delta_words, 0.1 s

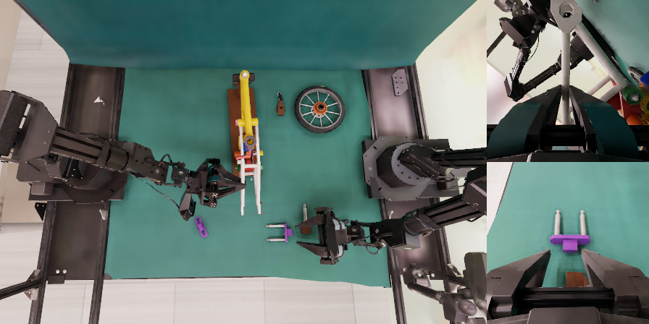R 179 760 -46, -82 58 -3, -4 0 100, 38. L 6 644 86, 98 18 -12, -5 71 70, 7. Camera 793, 2 97 22, 100 -2 0

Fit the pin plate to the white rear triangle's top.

R left 9 down 7 away 5 cw 1 open 1 L right 0 close 7
